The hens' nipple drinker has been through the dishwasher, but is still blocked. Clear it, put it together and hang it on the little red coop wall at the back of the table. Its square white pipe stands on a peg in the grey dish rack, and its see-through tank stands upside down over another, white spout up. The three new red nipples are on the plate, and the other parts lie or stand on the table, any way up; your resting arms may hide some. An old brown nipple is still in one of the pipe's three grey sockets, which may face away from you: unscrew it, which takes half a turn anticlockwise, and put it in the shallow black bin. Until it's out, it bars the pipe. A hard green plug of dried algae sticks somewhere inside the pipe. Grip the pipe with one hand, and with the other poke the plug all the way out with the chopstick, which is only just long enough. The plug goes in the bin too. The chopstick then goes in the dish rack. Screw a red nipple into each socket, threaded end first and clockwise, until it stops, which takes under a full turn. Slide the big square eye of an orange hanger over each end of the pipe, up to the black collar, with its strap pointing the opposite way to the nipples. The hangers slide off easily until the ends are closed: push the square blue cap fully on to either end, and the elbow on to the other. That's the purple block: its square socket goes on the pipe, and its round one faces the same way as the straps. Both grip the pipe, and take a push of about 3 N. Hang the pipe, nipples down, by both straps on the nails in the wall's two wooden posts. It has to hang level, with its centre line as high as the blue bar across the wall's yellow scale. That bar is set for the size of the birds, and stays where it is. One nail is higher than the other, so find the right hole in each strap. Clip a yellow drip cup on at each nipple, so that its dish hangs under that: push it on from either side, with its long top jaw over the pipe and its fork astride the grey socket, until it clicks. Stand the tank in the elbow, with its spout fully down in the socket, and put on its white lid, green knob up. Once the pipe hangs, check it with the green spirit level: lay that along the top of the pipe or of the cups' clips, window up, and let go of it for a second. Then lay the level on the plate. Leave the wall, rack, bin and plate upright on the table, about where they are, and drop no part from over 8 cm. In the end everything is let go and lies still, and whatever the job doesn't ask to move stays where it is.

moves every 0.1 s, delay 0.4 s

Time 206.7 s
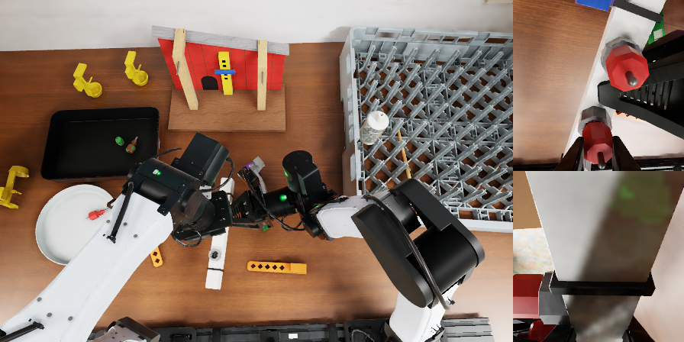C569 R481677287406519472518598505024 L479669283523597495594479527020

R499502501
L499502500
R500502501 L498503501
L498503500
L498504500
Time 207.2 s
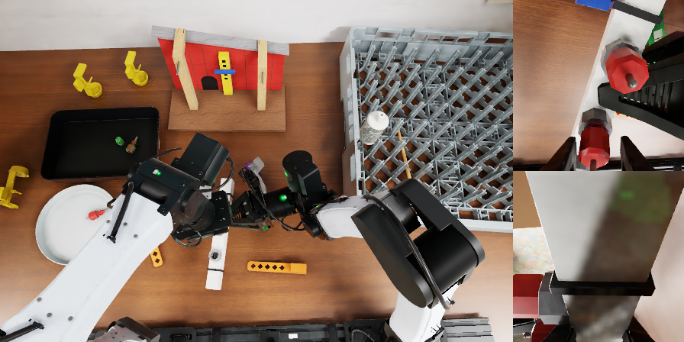C569 R481677287406518472518598504024 L479669283523597495594479526029

L498504500
L498504500
L498504500
L498504500
L498504499
L498503498
L499502499
hold
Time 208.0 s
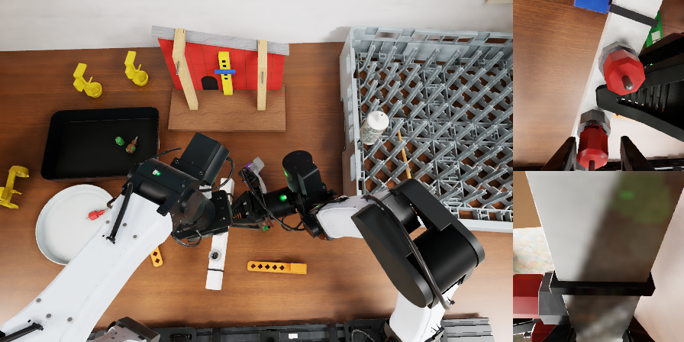C569 R481677287406518472518598504024 L479669283523597496594479526029

hold
hold
L500500500499500500480
L500500500500500500480
L500500500500500500490
L500500500500500500491
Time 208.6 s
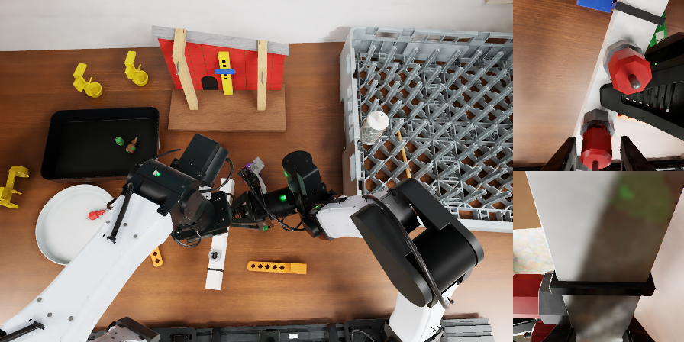C569 R481677287406519472518598504024 L478670283522597496594480526029

L500500500500500500491
L501502500
L501503500
L501503499504523500490
L501503499508546500490
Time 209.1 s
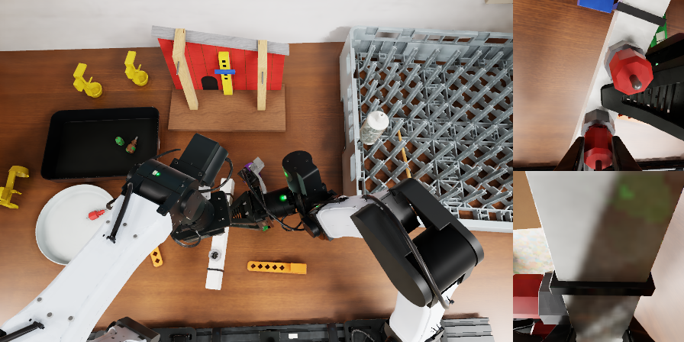C569 R481677287406519472518598504024 L478670283522597496594480526018

L501503499512565500490
L501503499514575500490
L501503499512566500490
L501503499510554500490
R500498499 L500502499508545500490
R500498498 L501502499507541500490
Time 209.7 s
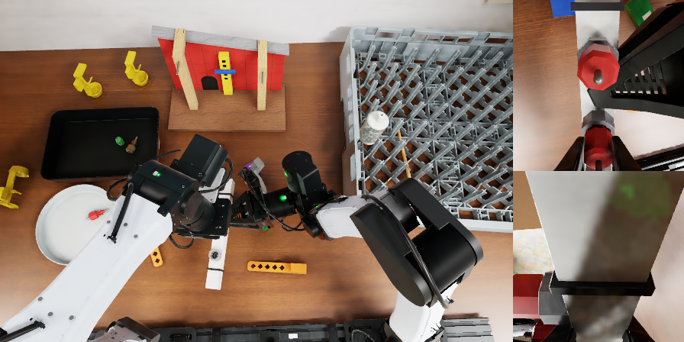C569 R481678288406519473519598504024 L479670284520598495595479476018

R500498498 L501502499507539500490
R500498499 L501502499507538500490
R500498499 L501502499506538500490
R501498499 L501502499506537500490
R501498499 L501502499506537500490
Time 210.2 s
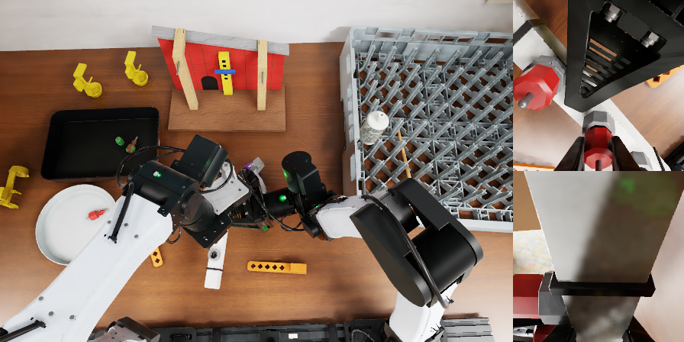C569 R481678288406520473519598505024 L480670285517598495567485427018

R500498499 L501502499506536500490
R500498499 L501502499506536500490
R500498499 L501502500506536500490
L501502500506536500490
L500502500507536501490
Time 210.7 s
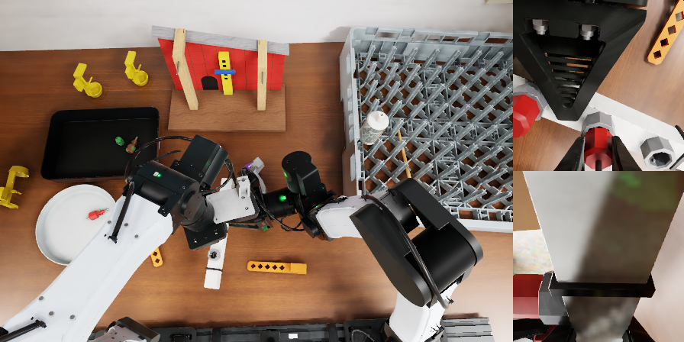C569 R481678288406519473519598505024 L481670285515599497530492405018

L500503500507536501490
L500503500507536501490
L500503500507537501490
L500503500507538501490
L500503500505529501490
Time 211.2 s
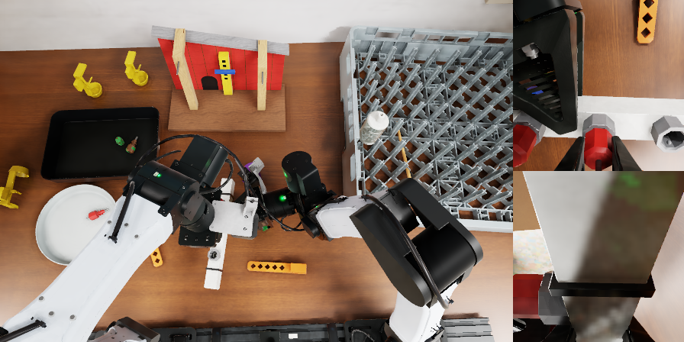C569 R481678287406519473519598504024 L482670284515599498489500401018

L500500500500500500490
L500500500500500500490
hold
hold
hold
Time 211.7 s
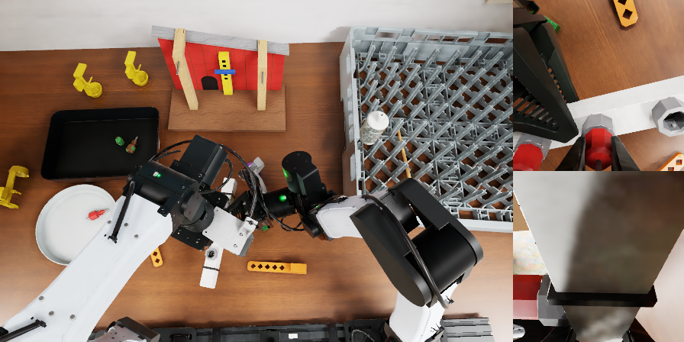C569 R481678288406519473519598504024 L482670284514599500460505408017

R500499499500499500514
R500499499500499500508
R500499500501500500505
R499501504
R499502505502503499500 L502499501
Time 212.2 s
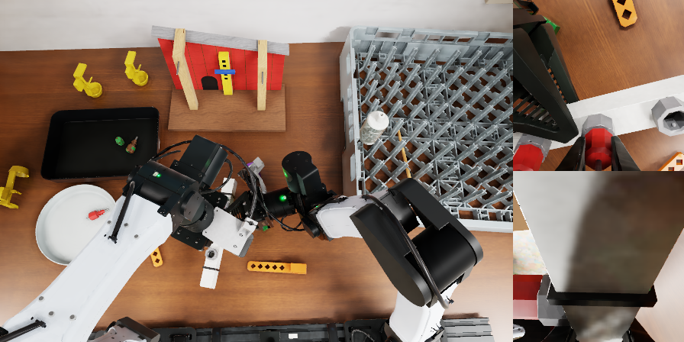C569 R481678287406519472518598504027 L482670284514599500461505408017

R499502505502503499500 L502499501
R499502504501503499500 L502499501
R499502505502504499500 L502499501
R499501505502506499500 L502499501
R499501505503511499500
R499502503502515499500 L501499499
R499502503500519498500 L501499498
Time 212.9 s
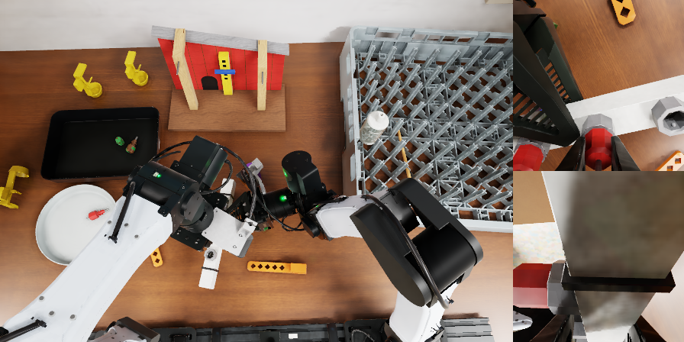C569 R481677286406518470517598504033 L481670284513599500461505408017

R498502503499522498500 L501499498
R498502504498522498500 L501499498
R499502504498520498500
R500502504498514498500
R501502504498509499500
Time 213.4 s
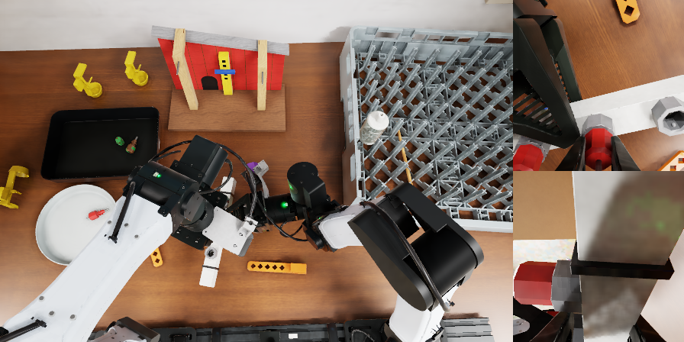C569 R481677288403519488518598509033 L482670284513599501461506408017

R501501503498506500500
R502501502498504500500
R502501502498504500500
R502501501498503500500
R501501501498503500500
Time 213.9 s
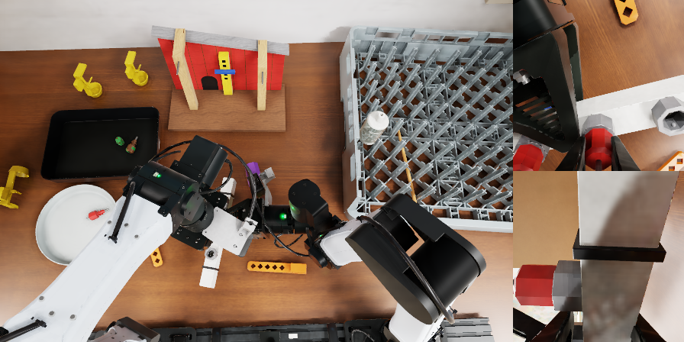C569 R480677288402520501520598507033 L482670284513599500461506408017

hold
hold
R501502499
R501502499
R501502499
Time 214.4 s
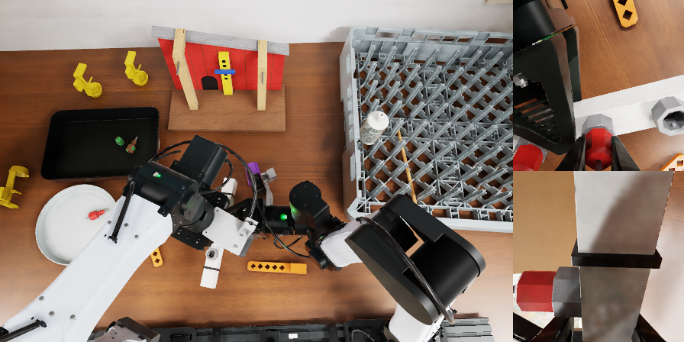C569 R480677289402520504520598505033 L482670284514599500461506408017

hold
R500501499500499499479
R500501499500499499479
R499498499501499500488
R499498499501499500488
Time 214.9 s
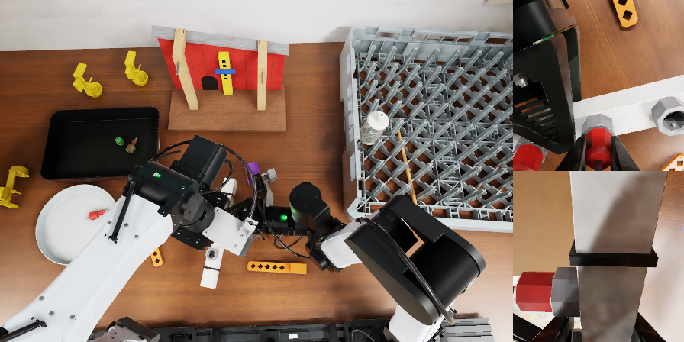C569 R480677289402520505520598504033 L482670284514599500461506408017

R499498499501499500488
hold
R499498499
hold
hold
R499498500
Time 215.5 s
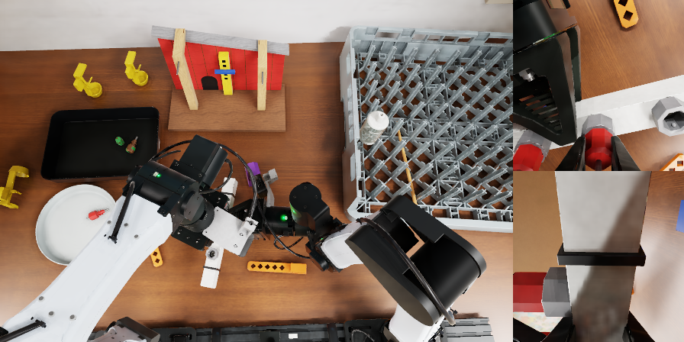C569 R481678289402521506521598504024 L482670284514599500461506408017

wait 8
L499500501500500500518
L499499501500500500518
L498494501500499500513
R500500502 L497488501
R500500504 L494476502
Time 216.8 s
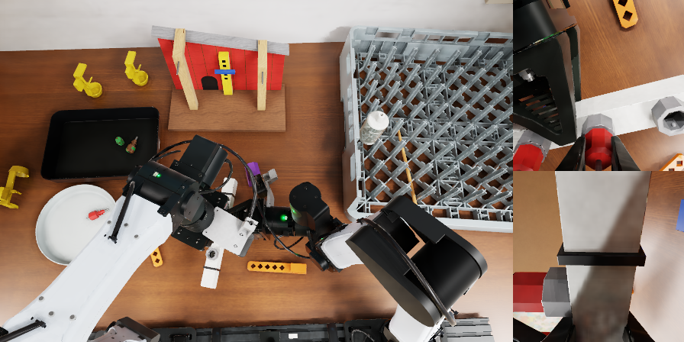C569 R481678288402521505522598504024 L482670284514599500461506408021

R501500505 L492467502501499498500
R501500508499500499490 L483469505502496496518
R501500510 L474476506501493495518
R501499512500498498490 L467491506500490495509
R502498513500498498490 L467502505499490493500
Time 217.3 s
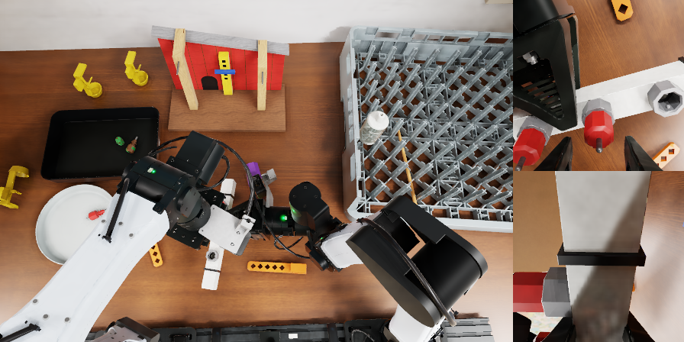C569 R480677288402521504521598506024 L479665284512599499463504407034

R503497515501498498490 L469509503499491493500
R503496515502498498490 L468516499497491493500
R503496514502497498490 L469519499497491493500
R503496514502497498490 L468520500497490492500
R503496512 L481515499498495493500
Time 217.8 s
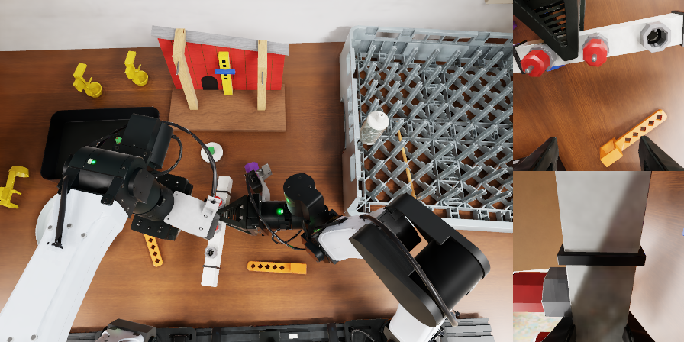C569 R479678290403525499524597504024 L463660287514599503480506402051

R503496511502498500490 L482516500498495493500
R504497512501498499490 L478520501497493492500
R504498513500498498490 L469524502496490492500
R504498512 L481520500496494492500
R503498510 L482519500497494492500
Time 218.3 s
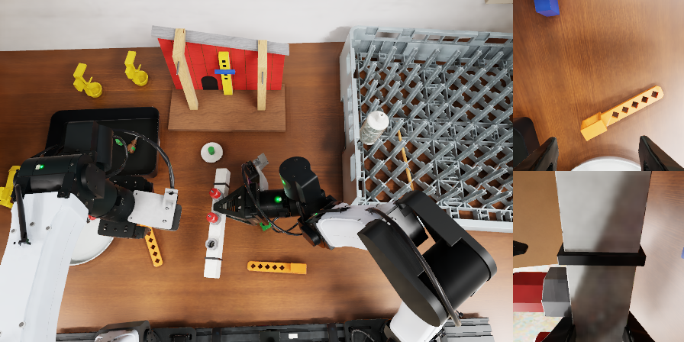C569 R479677294404528494527596506024 L449664289516598506495507400051

R504499509501499500490 L478520501498492492500
R504501510499499499490 L470523502498489491500
R504501509 L482520500497493492500
R504502508 L482519501498493492500
R504504506 L478519504499492492500
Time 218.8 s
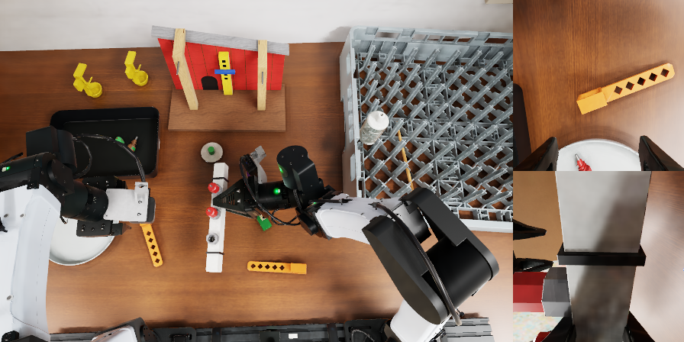C569 R478676296405529491529595507024 L435669291519598507511506401051

R505505506 L468521505499489492500
R505505506 L479515506500492493500
R505506506 L478511509502492493500
R503505505 L477510510502492493500
R502505502 L474513510502491494500
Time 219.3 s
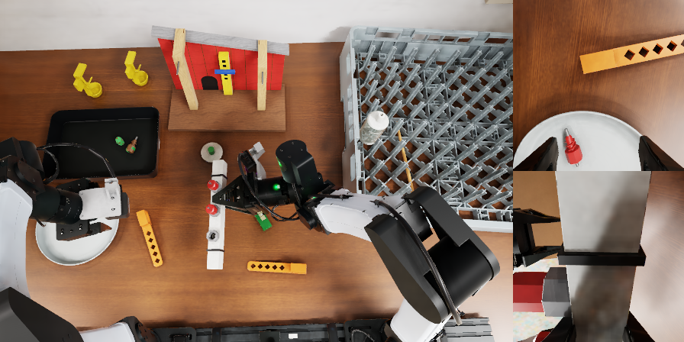C569 R478675297405529490528595508024 L422677291522597506526500403051

R501506500 L479513509502492494500
R501506500 L488508507502495495500
R501506500 L490507507502496495500
R500505500 L491506508502496495500
R500502500 L490507507502495495500
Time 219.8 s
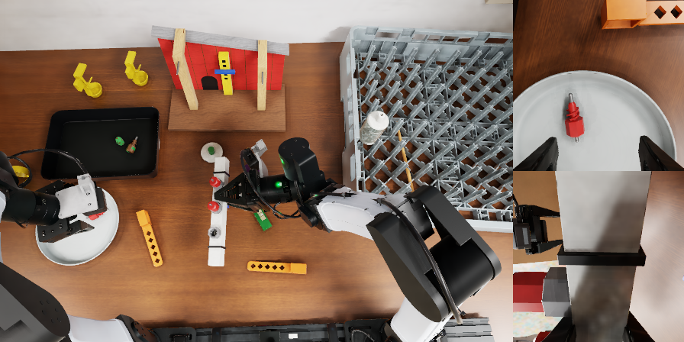C569 R479674299405529491528596508024 L410681292524597508538499407051

L492507507502496495500
L493507506502496495500
L493507507503496495500
L493507507502496495500
L494506507502496495500
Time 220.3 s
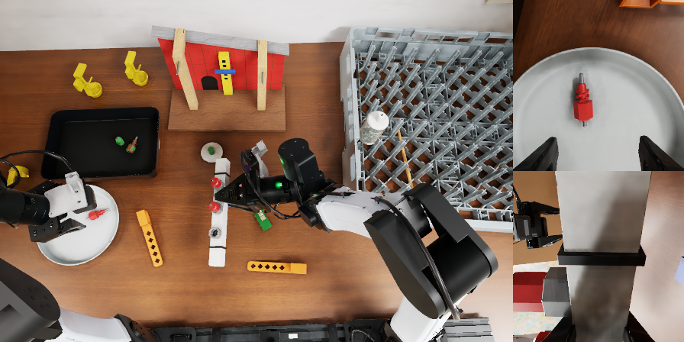C569 R479676299405530491529595507024 L406682293525596509542498409051

L497505506502497495500
L500505505502497495500
L501504505502498496500
L501504505502498496500
L501504505502498496500
